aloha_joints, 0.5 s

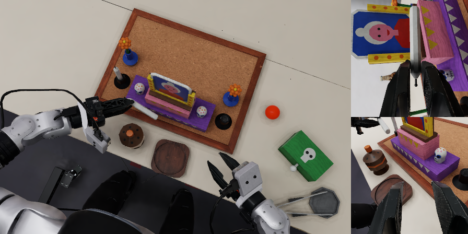R joints 4 -71 2 -30 65 18 30, 241 -108 126, 48 81 -34, 81 -56 -18, 31. L joints -9 78 -25 -13 23 -27 6, 287 128 129, 63 -73 -25, -24 12 -96, 11. Camera 147 -46 849, 21 8 -97, 37 -93 0
[-0.161, 1.360, -0.439, -0.218, 0.406, -0.467, 0.112, 0.14, 0.074, -1.237, 0.035, -0.531, 1.134, 0.314, 0.524, 0.38]

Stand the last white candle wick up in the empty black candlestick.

[-0.470, 1.272, -0.544, -0.267, 0.632, -0.535, -0.109, 0.09, 0.074, -1.237, 0.035, -0.531, 1.134, 0.314, 0.524, 0.38]
